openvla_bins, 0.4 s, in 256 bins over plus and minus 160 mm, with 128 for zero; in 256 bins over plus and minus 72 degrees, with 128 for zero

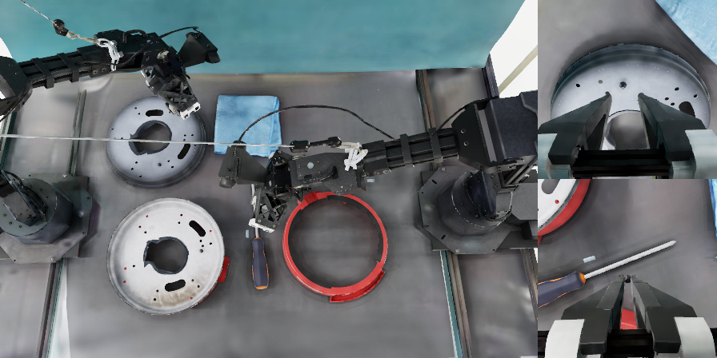R -18 41 896, -35 23 91, 26 -91 33, 4. L -214 -168 1007, -1 35 94, 66 70 -25, 25. Camera 958, 1 -34 -94

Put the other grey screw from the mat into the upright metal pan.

68 183 98 128 126 115 0 128 128 128 128 128 128 88
